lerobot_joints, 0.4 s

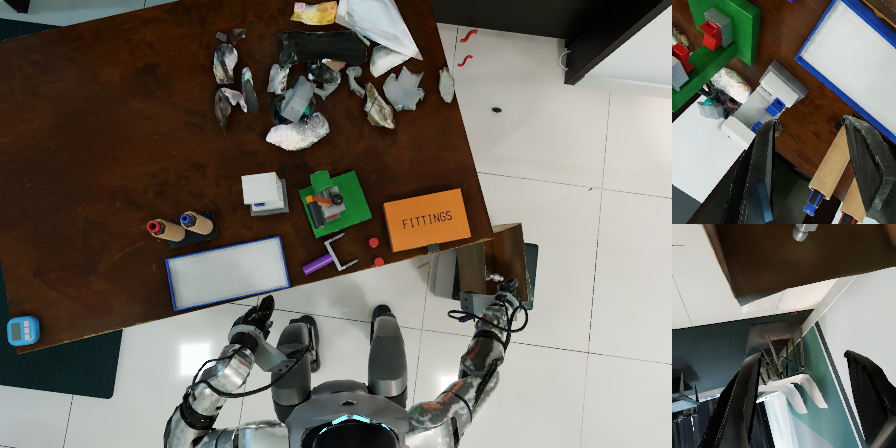R joints -30 -46 73 70 -16 10 9, 205 -431 -95, 30 -55 -78, 95 9 31, 50. L joints 4 48 15 -54 39 -16 -80, 217 149 154, 60 -22 -77, -45 69 -56, 38. Camera 261 5 1189, 10 -1 -99, -5 -100 0
{"right_j1.pos": -29.6, "right_j2.pos": -45.7, "right_j3.pos": 72.6, "right_j4.pos": 69.5, "right_j5.pos": -15.7, "right_j6.pos": 10.3, "right_j7.pos": 8.6, "right_grip.pos": 65, "left_j1.pos": 4.4, "left_j2.pos": 48.1, "left_j3.pos": 15.0, "left_j4.pos": -54.4, "left_j5.pos": 39.1, "left_j6.pos": -16.1, "left_j7.pos": -79.9, "left_grip.pos": 50}

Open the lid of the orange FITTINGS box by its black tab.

{"right_j1.pos": -29.3, "right_j2.pos": -45.3, "right_j3.pos": 72.7, "right_j4.pos": 69.5, "right_j5.pos": -15.6, "right_j6.pos": 10.0, "right_j7.pos": 8.7, "right_grip.pos": 66, "left_j1.pos": 4.4, "left_j2.pos": 48.1, "left_j3.pos": 15.0, "left_j4.pos": -54.4, "left_j5.pos": 39.1, "left_j6.pos": -16.1, "left_j7.pos": -79.9, "left_grip.pos": 50}
